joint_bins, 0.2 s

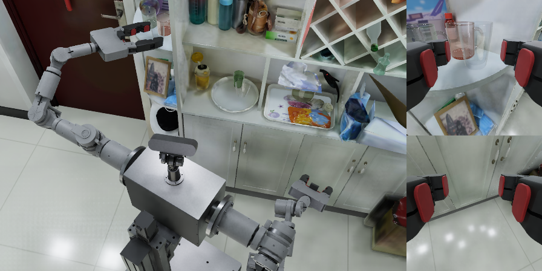R joints 105 -90 71 89 -13 -58 -157, 715 -414 -523, 76 -2 -65, -3 -100 0, 106. L joints -15 -2 -9 -79 42 -51 -131, 689 557 48, 89 -42 -18, -44 -90 -5, 106. Torso joints 566. Base. Head 22 28. Camera -463 -468 1315, 49 32 -81, 54 -84 0

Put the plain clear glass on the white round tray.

128 128 128 128 128 128 128 255 128 131 129 128 128 130 128 255 128 128 128 128 128 128
